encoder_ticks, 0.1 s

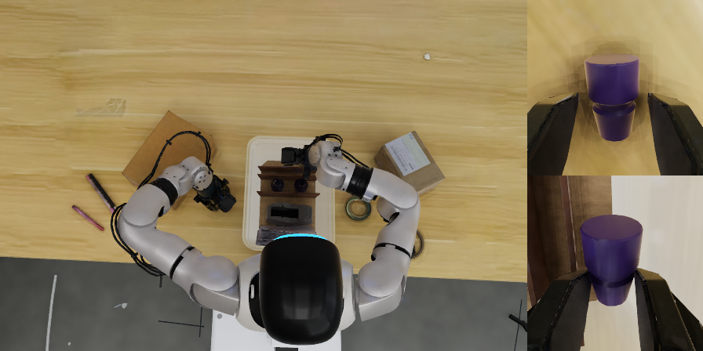R joints -64 -32 67 -1 11 64 49, 328 -27 68, 27 20 -94, 96 -1 27, 22. L joints -64 68 -97 5 -8 -17 -53, 227 172 19, -13 -27 -95, -79 61 -7, 38. Camera -42 50 1091, 30 2 -95, 3 -100 -1
1315,1685,2812,2038,2178,2779,2601,22,1322,2817,948,2103,1958,1856,1443,38

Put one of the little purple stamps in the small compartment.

1319,1688,2821,2043,2176,2778,2602,35,1325,2820,945,2103,1968,1856,1451,6
